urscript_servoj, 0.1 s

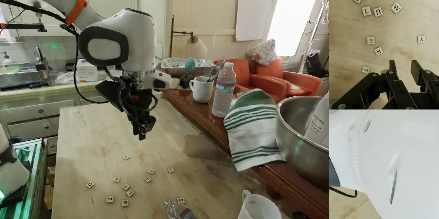R joints -4 -9 -14 -144 -2 135 -32, 425 -132 155, -1 3 -100, -24 97 3, 30. Camera 281 -592 493, 40 79 -46, 90 -43 3
servoj([-0.0620, -0.1533, -0.2510, -2.5106, -0.0272, 2.3510, -0.5533])
rq_move(169)

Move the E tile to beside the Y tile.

servoj([-0.0691, -0.1301, -0.2571, -2.5159, -0.0511, 2.3922, -0.5757])
